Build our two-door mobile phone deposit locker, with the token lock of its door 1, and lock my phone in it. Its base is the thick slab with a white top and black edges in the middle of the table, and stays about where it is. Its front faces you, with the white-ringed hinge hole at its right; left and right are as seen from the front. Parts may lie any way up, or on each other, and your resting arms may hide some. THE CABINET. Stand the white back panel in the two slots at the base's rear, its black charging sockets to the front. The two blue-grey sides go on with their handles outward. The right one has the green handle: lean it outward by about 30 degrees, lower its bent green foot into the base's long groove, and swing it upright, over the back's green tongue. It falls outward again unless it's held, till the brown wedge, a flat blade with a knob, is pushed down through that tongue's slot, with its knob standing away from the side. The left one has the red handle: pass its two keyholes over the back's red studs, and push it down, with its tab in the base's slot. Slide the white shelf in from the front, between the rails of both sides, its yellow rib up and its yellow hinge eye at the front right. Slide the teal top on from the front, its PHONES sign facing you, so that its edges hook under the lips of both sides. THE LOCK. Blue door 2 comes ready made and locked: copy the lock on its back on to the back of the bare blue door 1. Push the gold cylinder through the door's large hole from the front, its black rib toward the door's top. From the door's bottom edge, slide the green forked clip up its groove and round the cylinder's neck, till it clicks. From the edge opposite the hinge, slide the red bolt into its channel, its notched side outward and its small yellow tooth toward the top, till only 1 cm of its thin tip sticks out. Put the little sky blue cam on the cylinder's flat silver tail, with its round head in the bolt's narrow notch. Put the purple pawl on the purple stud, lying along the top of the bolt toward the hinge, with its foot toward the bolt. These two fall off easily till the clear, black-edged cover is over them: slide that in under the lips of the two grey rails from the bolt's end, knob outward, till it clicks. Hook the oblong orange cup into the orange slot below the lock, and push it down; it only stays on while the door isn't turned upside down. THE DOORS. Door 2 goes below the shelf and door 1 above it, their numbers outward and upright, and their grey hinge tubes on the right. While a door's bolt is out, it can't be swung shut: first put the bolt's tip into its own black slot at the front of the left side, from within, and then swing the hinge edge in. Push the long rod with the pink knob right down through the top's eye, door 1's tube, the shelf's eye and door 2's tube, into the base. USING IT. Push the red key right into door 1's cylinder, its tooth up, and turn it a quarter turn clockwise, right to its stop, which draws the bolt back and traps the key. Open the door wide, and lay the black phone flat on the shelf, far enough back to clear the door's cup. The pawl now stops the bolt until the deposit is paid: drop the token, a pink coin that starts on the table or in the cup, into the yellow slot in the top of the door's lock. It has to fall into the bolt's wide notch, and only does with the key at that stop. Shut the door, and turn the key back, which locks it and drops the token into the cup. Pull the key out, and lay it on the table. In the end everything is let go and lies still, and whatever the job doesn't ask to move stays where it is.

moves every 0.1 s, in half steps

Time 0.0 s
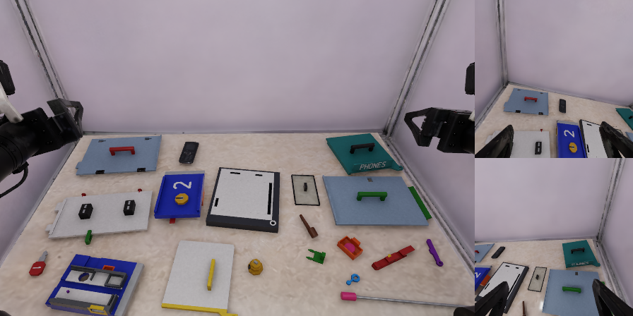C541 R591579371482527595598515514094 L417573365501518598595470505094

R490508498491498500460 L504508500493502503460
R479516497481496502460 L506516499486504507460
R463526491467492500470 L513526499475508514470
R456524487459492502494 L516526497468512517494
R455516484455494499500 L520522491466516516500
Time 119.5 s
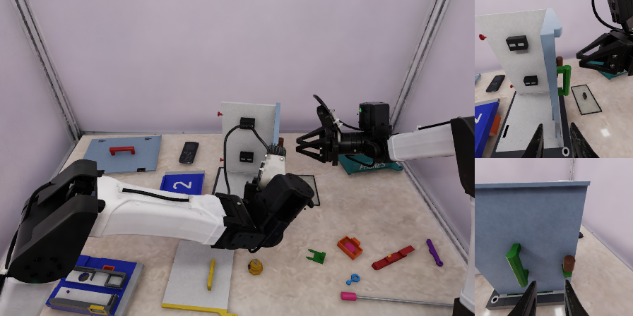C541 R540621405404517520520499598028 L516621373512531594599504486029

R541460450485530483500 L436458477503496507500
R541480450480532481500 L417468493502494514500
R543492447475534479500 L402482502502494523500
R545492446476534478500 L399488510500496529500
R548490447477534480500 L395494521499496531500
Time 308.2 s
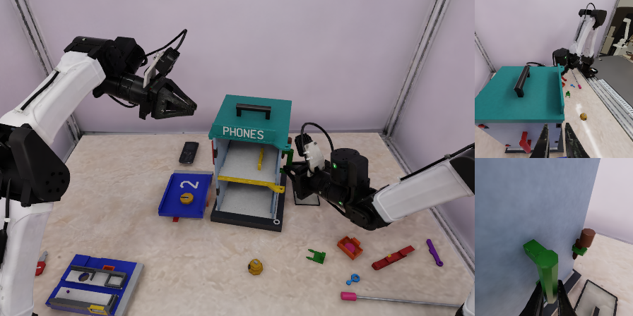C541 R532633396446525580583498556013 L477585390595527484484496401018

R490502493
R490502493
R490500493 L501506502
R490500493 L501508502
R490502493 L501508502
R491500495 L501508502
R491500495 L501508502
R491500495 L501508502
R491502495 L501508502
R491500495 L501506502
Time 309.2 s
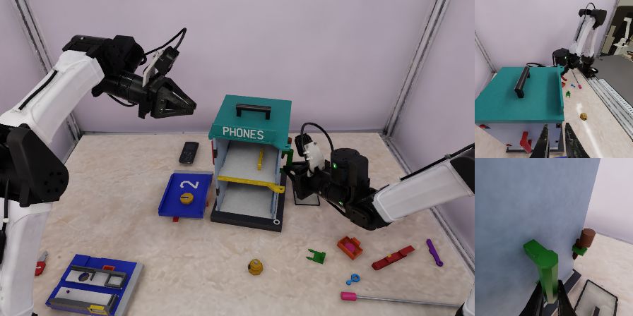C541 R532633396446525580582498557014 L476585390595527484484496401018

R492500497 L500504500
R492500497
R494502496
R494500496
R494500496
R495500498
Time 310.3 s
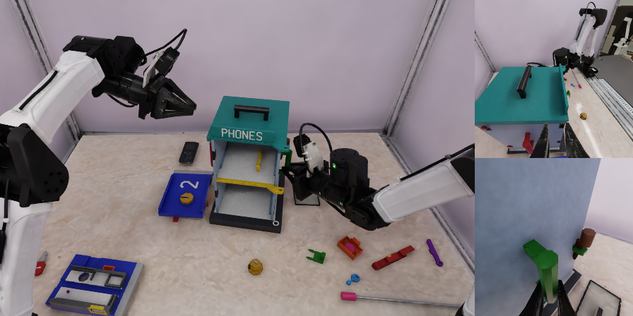C541 R531633395444525579581498558014 L476585390595528484485496401018

R502500504501502502519
R502500504500502500517
R513498514503510501500
R524494522504514500500
R524492524504516500500
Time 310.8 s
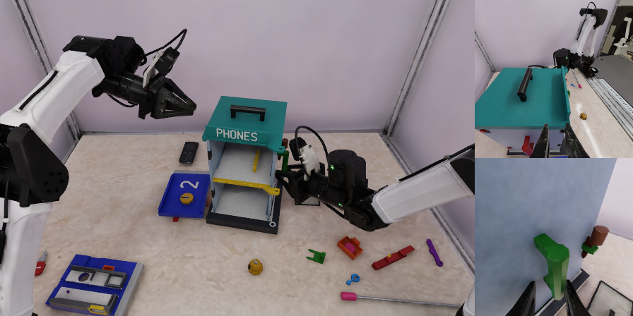C541 R528634393439527574577500564031 L476585390595528484485496401018

R524492524504516500500
R524492522504516500500
R524492522504514500500
R521492521504514500500
R521492521504514500500
R520492519504512500500
R517490517505510502500
R510488513505508502500
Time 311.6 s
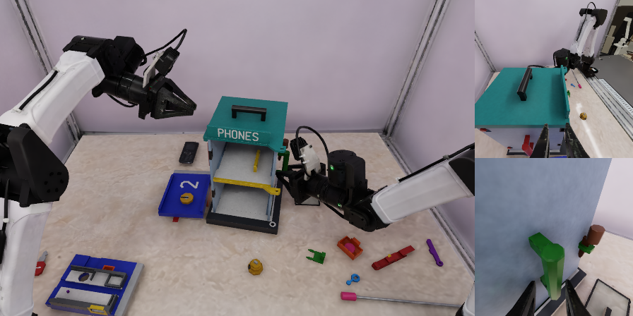C541 R529634394441527576579499561031 L476585390595528484485496401018

R509490509505506502500
R505494506
R504496503
hold
hold
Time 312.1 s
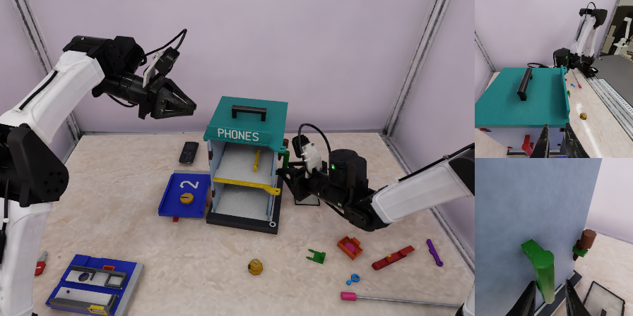C541 R530633395443525578581499559031 L476585390595528484485496401018

hold
hold
R512498483 L496508502497496508511
R524492467 L492516502494492516511
R539484451498498496500 L487526501489484527507
R548464442499498498500 L484534499486478535500
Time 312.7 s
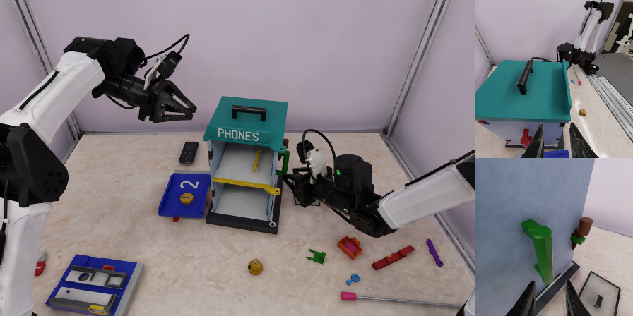C541 R534634391444527578581499559031 L475589391593534486488490401028

R554446441497500493500 L481530498487474537500
R562452438490500487500 L478522501493472537500
R561470441484498479500 L481516507497474532500
R563488437477498475500 L483520510498472529500
R565504432470496470500 L484526514498472528500
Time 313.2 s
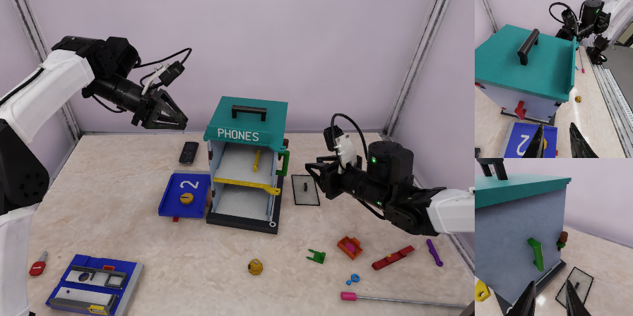C541 R545619383447528580583497556031 L471595389586552494506480402028

R564510428468494469500 L485528511498472528500
R565500426467494471500 L489524514499472527500
R561484427469492472500 L489522514501470526500
R557472429471492476500 L487524515502468523500
R556468425472492478500 L485526516504466522500
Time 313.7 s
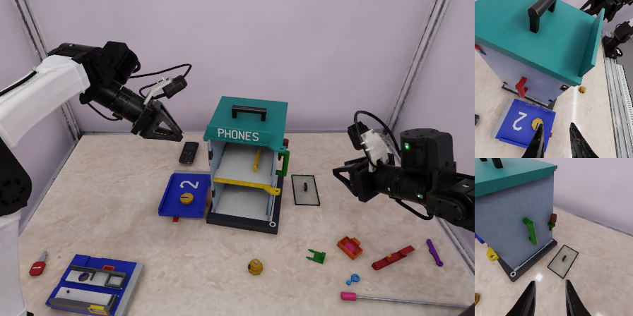C541 R558613373453544577584495554031 L467602388576565503524476406028

R557474423470492479500 L485524520506466522500
R557476418468490480500 L487522524508466521500
R557474418467490482500 L488526526508462521500
R555470415468490484500 L486532526508458521500
R544478420472488487500 L486526526509462515500
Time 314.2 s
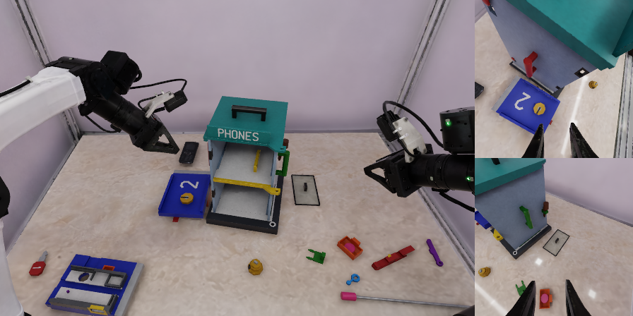C541 R570604364459557571584495553031 L463610387564576514545478414028

R533482425473488490500 L484526532512456516500
R527488430476488491500 L482530537514452516500
R514492445481488493500 L480540538516444515500
R504494456487488495500 L480542542518442514500
R495498467492488497500 L478542548522438510500
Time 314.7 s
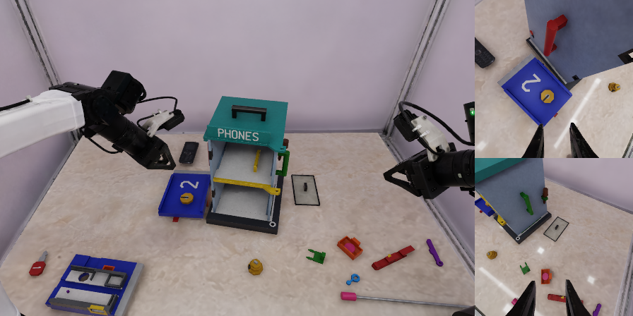C541 R575602357461566565584497554031 L458622386548583527568484428028

R494496474496488500500 L479536554526436508500
R492492479498490501500 L480536556529434504500
R493490481498490501500 L481532558529434502500
R493488486500492500500 L481530558532434498500
R495490489501494502500 L479528559536434496500
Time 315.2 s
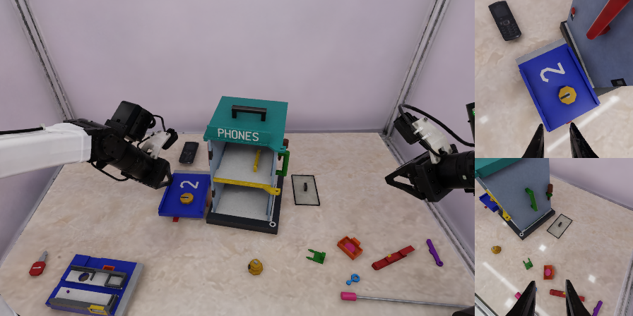C541 R575601355459567562582498557031 L453636387529585544589493454028

R497496495 L478526557537434494500
L480520556540436492500
L488498554536450492500
R502504504 L493496556535458490500
R502504504 L496496557531466490500
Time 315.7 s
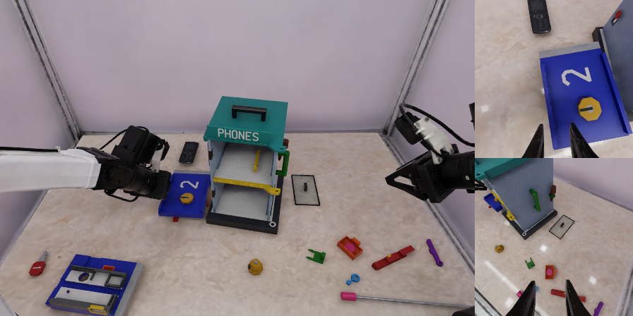C541 R575601354457566561581498559031 L449643389516579560598497479028

R502504504 L495510551527468492500
R501502502 L497514541520476495500
R501504502 L501514539516482497500
R501504502 L503506540514488498500
R501502502 L503506540513490499500
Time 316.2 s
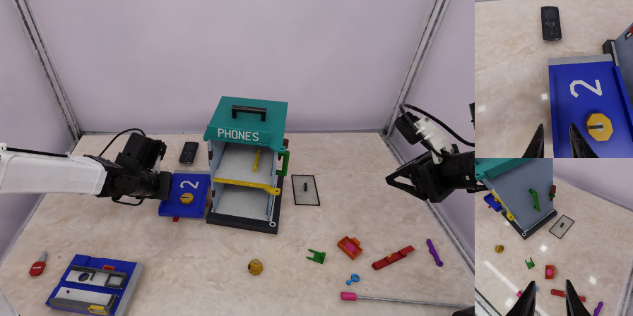C541 R575601354457566561581498559031 L449647392512575565599495487028

L503508540512492501500
R501502502 L502506541512492501500
L501502544513492500500
L501494544515492499500
L504486542514492498500
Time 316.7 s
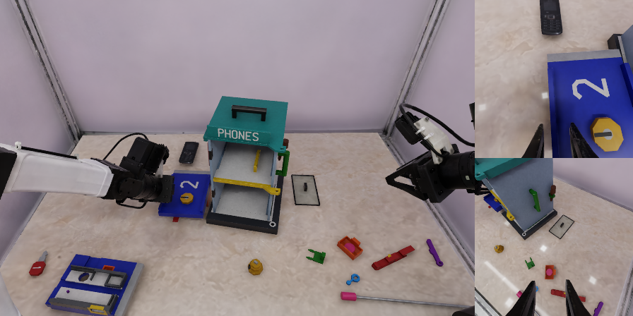C541 R575601354457566561581498559031 L449651393511576564599496488028

L503484539514492498500
L503482539514492498500
L502482537515492499500
L502482537515492499500
L500482533513492499500
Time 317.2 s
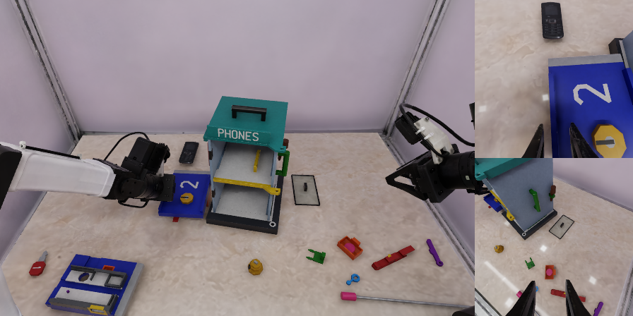C541 R575601354457566561581498559031 L449651395510574566599496489028

L501482526510494498500
L501486515506496499500
L499494507
hold
L498506496
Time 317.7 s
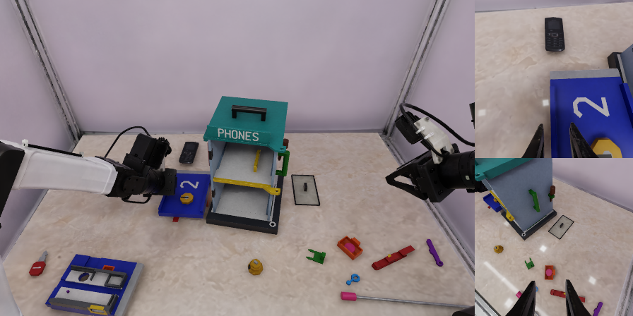C541 R575601354457566562581498558031 L450648399509571570600496491028

L498504496
L498504496
L500504496
L498504496
L498504496
L500504496
L500502496
L500504496
L498512505
L497518512497498499500
L498518514
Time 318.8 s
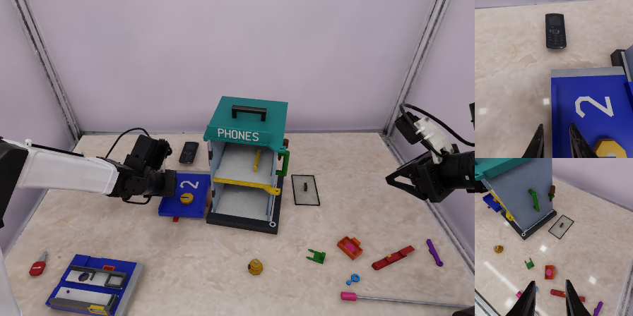C541 R575601354457566562581498558031 L449650399508572568600497492028

L500516518
L504508518
L508504521
L510504522505500496500
L511504524506502495500
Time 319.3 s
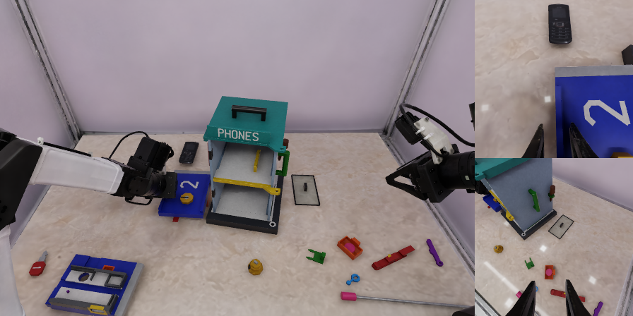C541 R575601354457566562581498558031 L448654400506574567600498493028

L509502524506502495500
L508498521506502495500
L509498514505502496500
L509498509
L508498507
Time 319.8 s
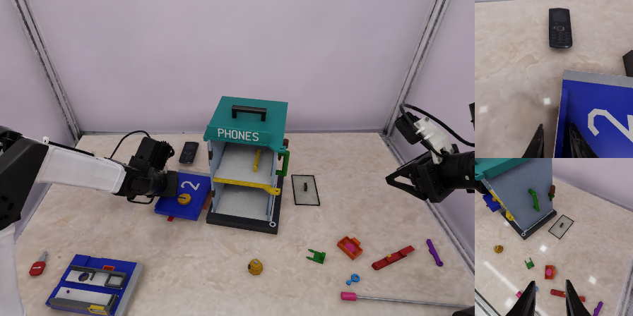C541 R575601354457566562581498558031 L449654403506573568600497494028

L508498507
L507498506
L507498506
L506498504
L504498503
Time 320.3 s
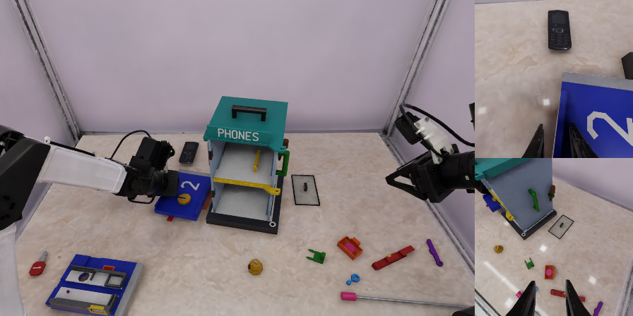C541 R575601354457566562581498558031 L449654403507572569600497493028

hold
hold
hold
L500498500500500500472
L500498500500500500472
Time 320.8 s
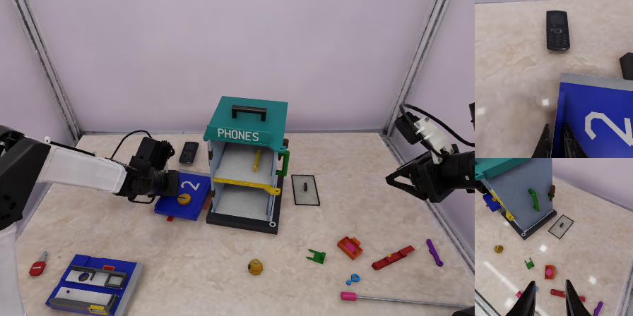C541 R575601354457566562581498558031 L450655403508572569600496493012

L498498501500500500484
L500498500500500500494
L500498500500500500494
L500498500500500500493
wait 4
R487506506501492497528 L493482499
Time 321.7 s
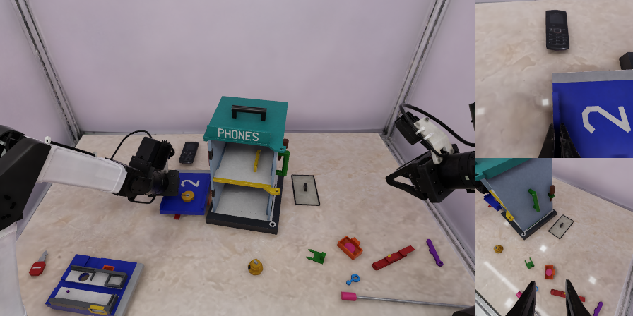C541 R575601354457566562581498558036 L450655403508572569600496492007

R477512513500484496528 L484466499
R458522520502470490519 L465446492
R441528525503460488500 L448428487501502502493
R428530525506450489500 L442414465507510510493
R424528522508446489500 L451408448512520516493
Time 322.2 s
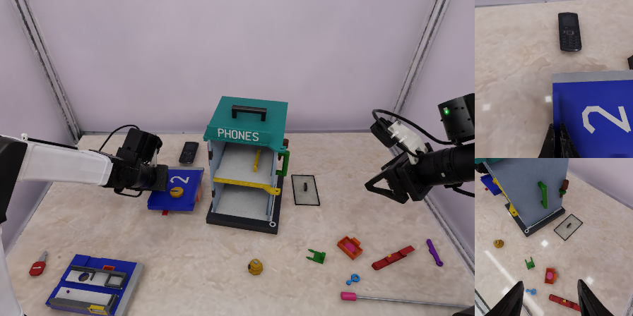C541 R568607359453571553572495570059 L441648402506574567600499492007

R443516516511456495500 L473432447511520515493
R441512510514454496500 L490454432512530521493
R434518509514450496500 L498468426514536525493
R421532506513444494500 L506474413517544527493
R416540504511440495500 L515460418523548527493
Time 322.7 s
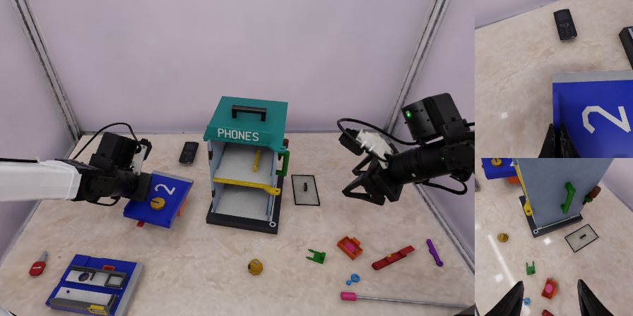C541 R557614362445573541551490585059 L436642389507572569596514476007

R416540500514440496500 L533452429533552522493
R417538497515438499500 L539454437535552519493
R415540493516438501500 L545460446539552517493
R417542488514438502500 L550460452540550514493
R420542485514440502500 L557454458544550513493
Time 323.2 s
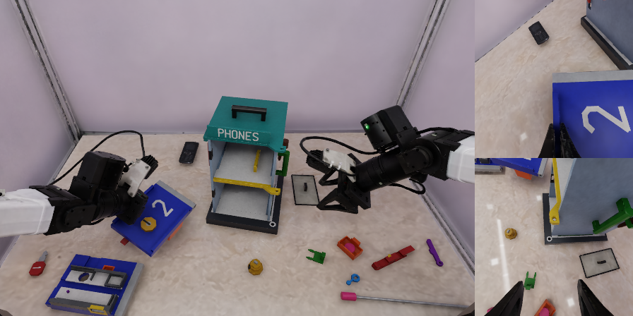C541 R544625363437574525522485596059 L441638376519565574582531452007

R424540480513442505500 L563450460544550510493
R438530481513450505500 L564448463547550507493
R449520480512458507500 L566446462548550504493
R466506483508470507500 L567446464550550503493
R477498484505480506500 L571442462552550502493
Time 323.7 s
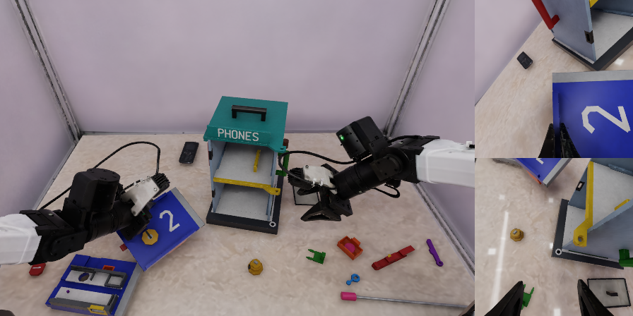C541 R536631362433573515501480598059 L450635369536553577563547438007

R484496485503486505500 L573438463553550500493
R487494486501488506500 L575434463555548499493
R489496485500488504500 L575430463556548496493
R491496485498488505500 L576426460556548496493
R491498486499490503500 L576424460557546495493
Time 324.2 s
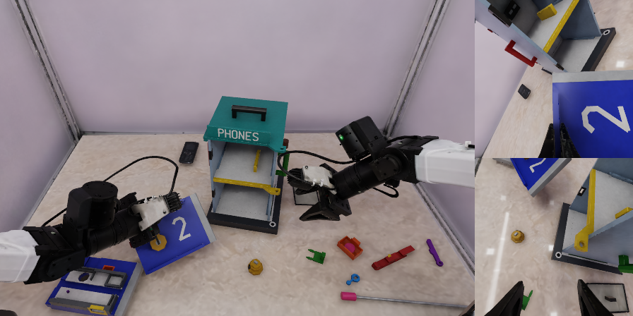C541 R535631361431571514498479598059 L461631362554539574542564436007

R494500487498494501500 L575424458557546495493
R497502493 L574428456559546494493
R500502496 L574436456557544495493
L574440456558542497493
L575438454560542496493
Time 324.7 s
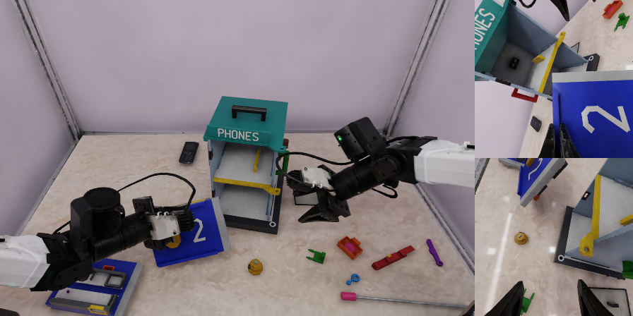C541 R534630360430571512495479598059 L474625357571524566524580446007

L576434455562542495493
L575432458563540493493
L578436463563540493493
L581432466566540491493
L589430474568538490493
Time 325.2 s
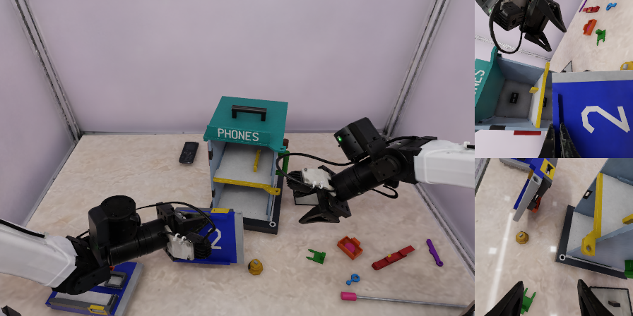C541 R534631359430571511495480598059 L486627352583516553506593463007

L593430476572538488493
L593442481572536488493
L585456484570532489493
L563456484557526489493
L547458491549520486493
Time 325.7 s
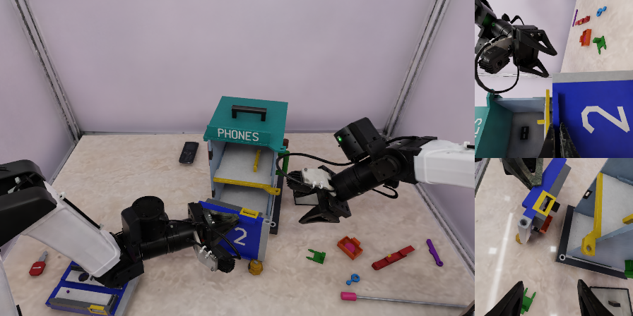C541 R534631359430571511495480598059 L500630352591508541497599488007

L535464495538516487493
L532468503535514486493
L526470503529510486493
L517470503525508486493
L510462507521506484493
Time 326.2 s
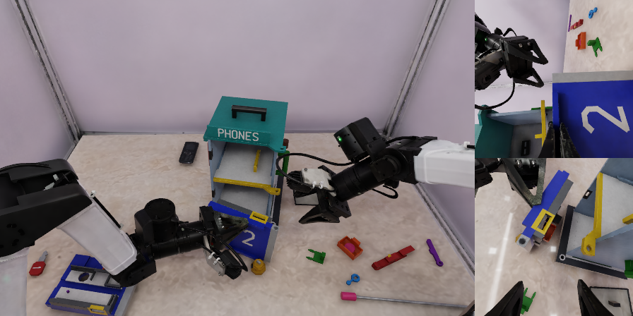C541 R534631359430571511495480598059 L505634353593506536495600497007

L507454510520504482493
L506458513518504483493
L507460510517504483493
L507460510517504483493
L507458506515504484493
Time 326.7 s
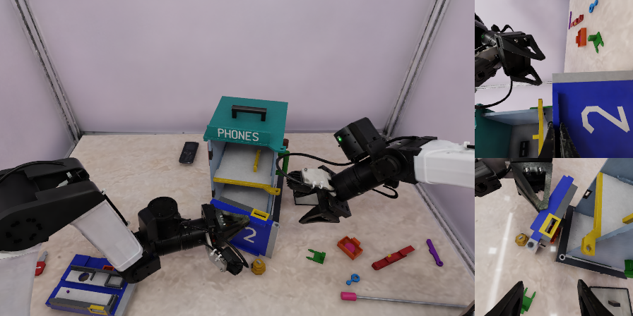C541 R534631360431571511495480598059 L506635356593504535496600499007

L504454500515504484493
L504454498515504484493
L503454496515504484493
L503454496515504484493
L503454496516502486493
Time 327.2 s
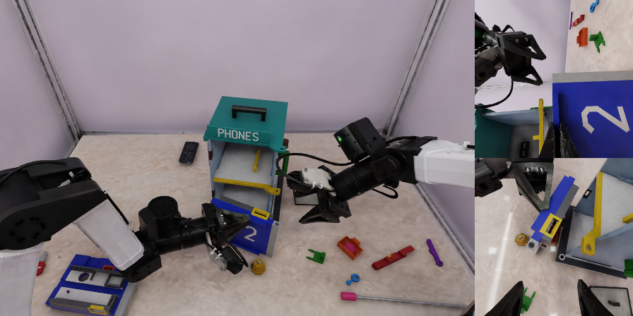C541 R534631360431571512495479598059 L506635356594503535497600500007

L503456496514502487493
L501462497512502488493
L501470497509500491493
L500474500507500492493
L499480503506498495493
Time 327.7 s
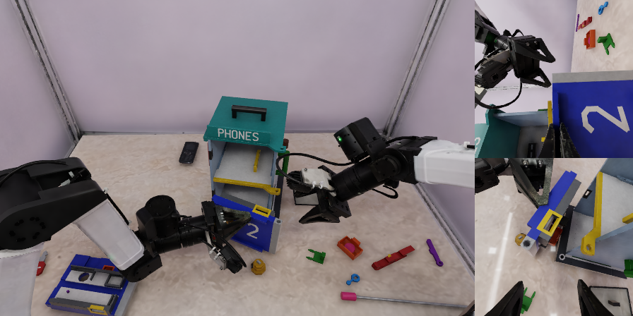C541 R534631360431571512495479598059 L506631355595498532501600503007

L499484503505498496493
L500488504
hold
L498508501
L498508501
L498508501
L498508501
L498508501
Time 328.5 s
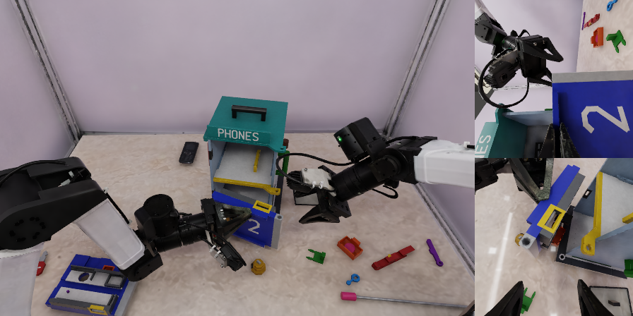C541 R534631360431571512495480598059 L506629356594495533503600507007

L500508500
L500504500
hold
hold
hold
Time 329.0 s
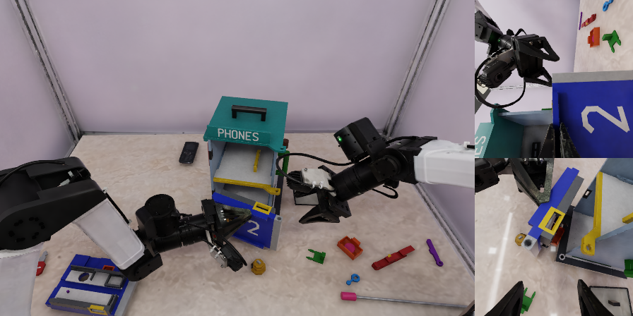C541 R534631360431571512495480598059 L506630356594496533502600505007

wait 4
L498502505504500498493
L500502513507500497493
L499504521508500494493
L498504525512500492493
L500512524510500493493
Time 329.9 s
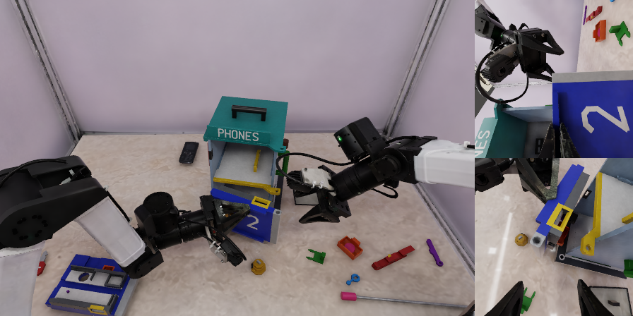C541 R534631360431571512495479598059 L506629359593493535504600507007

L502520514509502496493
L504520505507504497493
L504512500509506496493
L504504498511506495493
L503504496509506496493
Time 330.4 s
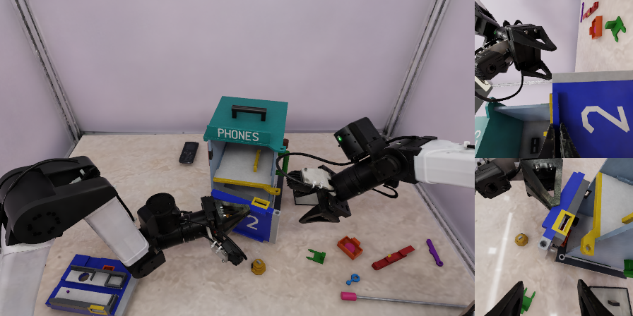C541 R534631360431571512495479598059 L506631360593494535503600508007

L504504503503504496493
L506502508499504498493
L509502514494504501493
L510502517491504504493
L509508514489504505493
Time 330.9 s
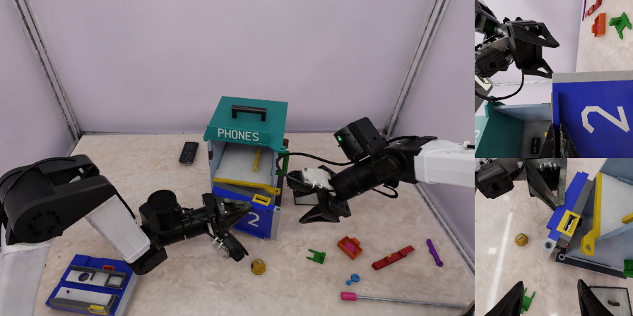C541 R534631360431571512495479598059 L506631362593494536504600507007

L508508512487506506493
L508502512487506506493
L507502510489506505493
L506504508491504504493
L504504505495504503493
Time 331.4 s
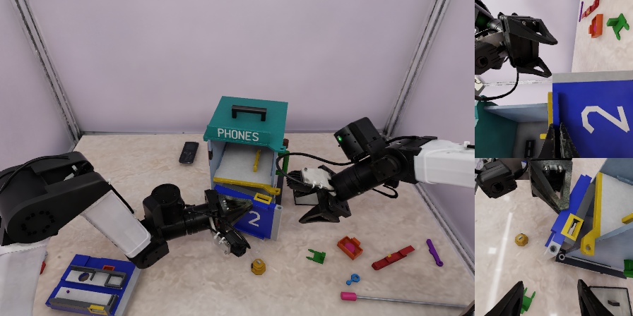C541 R534631360431571512495479598059 L507631364594498535501600502007

L504504503
L504504503
L504504503
L503504501
L502504499
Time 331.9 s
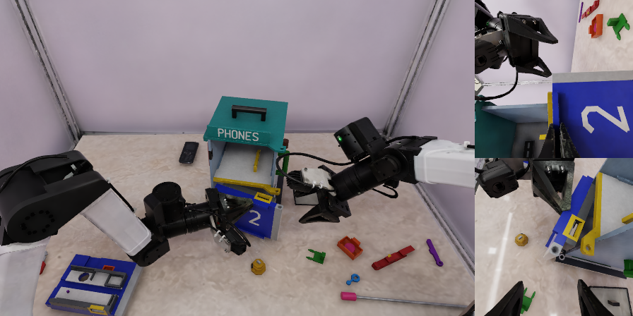C541 R534631360431571512495479598059 L508631364594499534501600501007

L501504497
L501504497
L501504497
L501504497
L501504497
L501504497
L501504497
L501504497
L501504497
L499504498498500501509
L500504500
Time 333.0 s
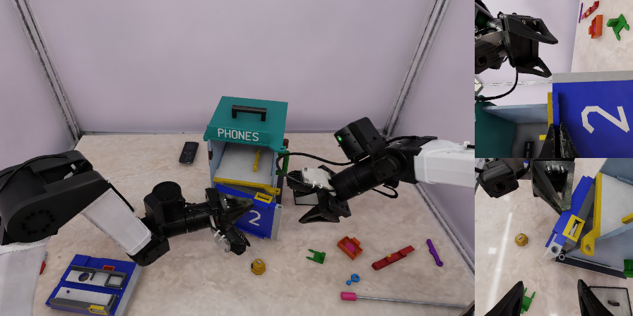C541 R534631360431571512495479598059 L508631364594499534501600501007

L499504498
hold
L499504498
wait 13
L501502502
L504502503
L504502503
L504502503
L502504504
L502502504
L502502504
L504502503
L504502503
L504502503
L502502504
hold
hold
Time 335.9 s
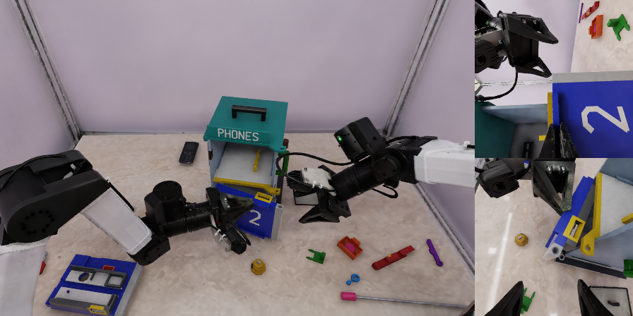C541 R534631360431571512495479598059 L508631365594499534501600500007

hold
L497502504502498499500
L494500505
L494500507501496497500
L495498509503494496500
L494498511503494496500
L495500513503494496500
L496498506
L498498501503498496500
L496498497
L497500495
L496500497
L494498501503494496500
L492500506503492496500
L488500512503492496500
L487500515503490496500
L486500518503488496500
L489500514503488496500
L488500512504488498500
L490500511504490498500
L491500509504492498500
L491500509504492498500
